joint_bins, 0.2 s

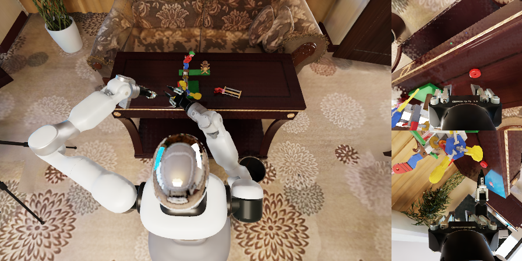R joints -37 84 4 119 151 35 47, 535 125 224, 68 72 -11, -59 46 -66, 26. L joints -32 -29 67 -94 84 -46 3, 636 221 67, 56 -34 -76, 50 87 -2, 49. Camera -162 -37 1054, 49 1 -87, 3 -100 1

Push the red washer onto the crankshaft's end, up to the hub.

128 128 128 128 128 128 128 65 101 115 164 144 125 128 109 128
